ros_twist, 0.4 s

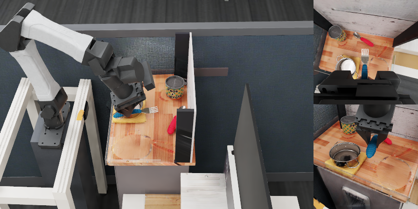R 251 -26 105, 41 18 -89, 22 -97 -9, 20. Camera 391 -950 1093, -3 70 -72, 100 4 -1

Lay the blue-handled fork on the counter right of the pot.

twist: {linear: {x: -0.006, y: -0.016, z: -0.099}, angular: {x: 0.02, y: 0.04, z: 0.00}}
gripper: {position: 0.016}
